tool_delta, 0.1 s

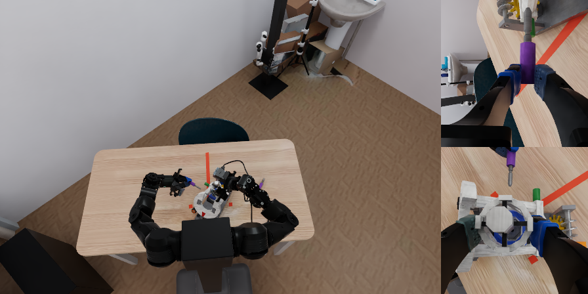R -29 1110 442, -63 75 22, 48 15 87, 48. L -168 1196 504, 84 49 23, -37 83 -43, 15. Camera 1334, -1 86 51, 100 1 0

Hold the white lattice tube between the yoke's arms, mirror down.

R496499505501500500456 L500500500500500500485
